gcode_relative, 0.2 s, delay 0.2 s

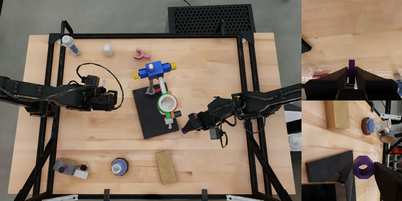R -98 -134 146, -38 74 -55, -9 56 82, 23. L 67 213 96, 47 -12 -88, 16 99 -5, 10. Camera -160 -3 949, 21 1 -98, 0 -100 -1

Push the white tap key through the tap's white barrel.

T1 G91 G1 X5.5 Y2.5 Z9.2 A6.8 B-4.6 C1.7 S0.0
T2 G91 G1 X-6.0 Y-7.8 Z5.6 A0.1 B-0.3 C-4.2 S0.0
